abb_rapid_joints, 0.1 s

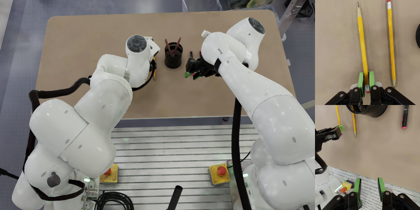R joints -23 -34 46 -144 60 117 -8, 371 -118 166, 1 50 -87, -2 -86 -50, 31. L joints 71 -28 -107 -131 -30 148 -15, 479 88 32, 26 1 -97, 0 -100 -1, 7. Camera -178 18 1119, 41 0 -91, -3 -100 -2
T_ROB_R: MoveAbsJ [-23.5,-33.6,46.3,-144.2,60.4,116.8,-7.7], vmax, fine, tool0;
T_ROB_R: g_MoveTo 31.4;
T_ROB_L: MoveAbsJ [70.8,-27.8,-107.1,-130.9,-30.0,148.2,-15.2], vmax, fine, tool0;
T_ROB_L: g_MoveTo 6.8;

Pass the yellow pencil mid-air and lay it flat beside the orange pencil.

T_ROB_R: MoveAbsJ [-22.4,-33.2,45.4,-144.4,60.1,117.4,-7.5], vmax, fine, tool0;
T_ROB_R: g_MoveTo 31.5;
T_ROB_L: MoveAbsJ [75.3,-28.9,-111.7,-129.8,-32.3,149.7,-13.6], vmax, fine, tool0;
T_ROB_L: g_MoveTo 0.0;
